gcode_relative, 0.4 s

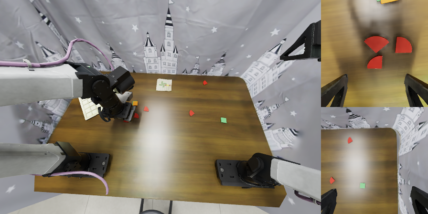R 277 -358 299, 46 0 -89, -2 -100 -1, 90. L 189 180 49, -1 1 -100, -13 -99 -1, 72. Camera 30 -3 480, 45 4 -89, 5 -100 -2

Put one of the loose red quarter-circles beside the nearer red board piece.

T2 G91 G1 X-3.1 Y1.8 Z-17.0 A0.2 B0.1 C0.1 S43.6
